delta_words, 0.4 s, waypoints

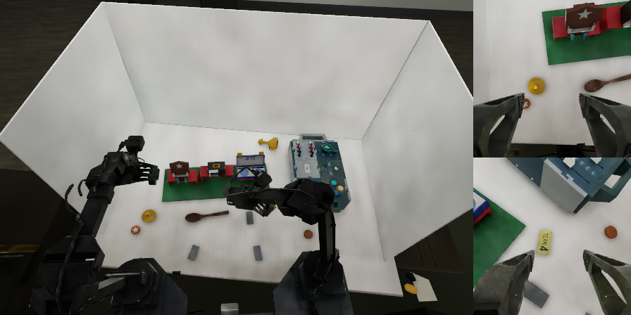R 126 950 451, 61 75 26, 60 -22 -77, 64. L -313 790 454, 2 97 25, 100 -1 -5, 65. Camera 1059, 0 82 57, 100 -1 0

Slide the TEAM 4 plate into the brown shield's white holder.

R right 13 down 10 near 4 tipaway 3 cw 16 tipleft 9 open 1 L left 12 up 6 near 12 tipaway 1 ccw 6 tipleft 1 close 1
